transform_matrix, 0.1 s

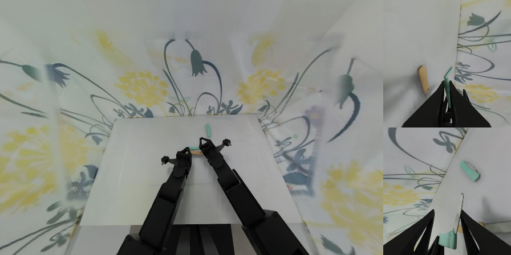R 442 -46 94, 83 34 -44, -26 -47 -84, 50. L 402 42 83, 86 -17 -48, 49 0 87, 10. Base. Camera 223 23 641, 49 -1 -87, 0 -100 1
right matrix: 0.493 -0.257 0.831 0.442 -0.815 -0.471 0.337 -0.046 0.305 -0.844 -0.442 0.094; gripper: 0.050
left matrix: 0.151 0.486 0.861 0.402 0.985 -0.002 -0.172 0.042 -0.082 0.874 -0.480 0.083; gripper: 0.010
base: 0.000 0.000 0.000

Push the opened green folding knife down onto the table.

right matrix: 0.525 -0.246 0.814 0.464 -0.778 -0.526 0.343 -0.051 0.344 -0.814 -0.468 0.100
left matrix: 0.108 0.553 0.826 0.401 0.987 0.039 -0.155 0.035 -0.118 0.832 -0.542 0.077; gripper: 0.000
